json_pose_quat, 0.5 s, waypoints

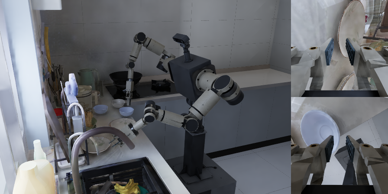R 483 -280 72, 18 25 -95, -55 -78 -31, 24. L 767 265 61, 53 -53 -67, 47 -47 75, 24. Base. Camera 1088 1555 832, -36 -87 -34, -93 38 0
{"right": {"position": [0.483, -0.280, 0.072], "rotation": [0.149, -0.942, 0.299, -0.047], "gripper": 0.024}, "left": {"position": [0.767, 0.265, 0.061], "rotation": [0.377, 0.843, 0.350, 0.157], "gripper": 0.024}, "base": [0.000, 0.000, 0.000]}

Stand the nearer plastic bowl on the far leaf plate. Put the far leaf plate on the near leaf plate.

{"right": {"position": [0.488, -0.274, 0.050], "rotation": [0.149, -0.941, 0.299, -0.047], "gripper": 0.025}, "left": {"position": [0.784, 0.252, 0.041], "rotation": [0.378, 0.843, 0.349, 0.157], "gripper": 0.025}, "base": [0.000, 0.000, 0.001]}
